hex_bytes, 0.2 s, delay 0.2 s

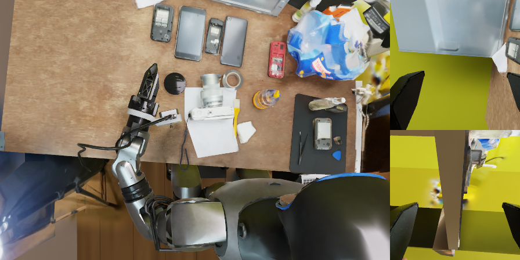R 441 703 -143, 34 9 93, 3 -100 9, 81. L -15 558 133, 30 1 95, 1 100 -2, 81. Camera 704, 13 99 1, 99 -13 0

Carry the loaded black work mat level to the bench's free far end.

done
